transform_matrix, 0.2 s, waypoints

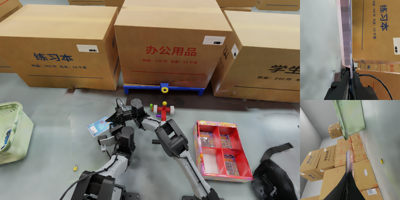R 357 303 132, -35 94 -1, -25 -10 -96, 2. L 320 273 144, 73 64 -24, 24 8 97, 6. Camera -57 55 863, 62 2 -79, 5 -100 1
right matrix: 0.904 -0.251 -0.347 0.357 0.332 -0.103 0.938 0.303 -0.271 -0.962 -0.010 0.132; gripper: 0.002
left matrix: -0.640 0.244 0.728 0.320 0.762 0.084 0.642 0.273 0.095 0.966 -0.240 0.144; gripper: 0.006

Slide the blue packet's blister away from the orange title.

right matrix: 0.903 -0.250 -0.350 0.356 0.335 -0.102 0.937 0.304 -0.270 -0.963 -0.008 0.134; gripper: 0.000
left matrix: -0.637 0.262 0.725 0.303 0.763 0.075 0.643 0.287 0.114 0.962 -0.248 0.142
